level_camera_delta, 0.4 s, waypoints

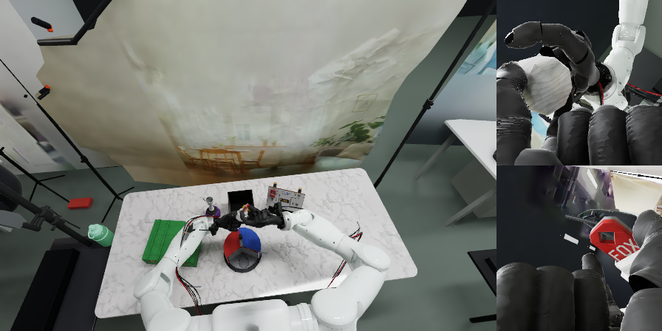R -32 894 476, -83 1 55, 46 56 69, 50, tips -7 -106 205, -5 -171 204, -9 -122 125, 3 -126 100, 12 -120 79. L -60 942 459, 48 -86 -16, 88 48 4, 44, tips -30 112 221, -23 165 202, -22 124 120, -8 125 110, 5 126 101. Camera 1296, -2 78 62, 100 3 0

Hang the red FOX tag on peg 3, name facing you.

R496501503500500500460t511488495i508513495 L500500500500500500486i500500500
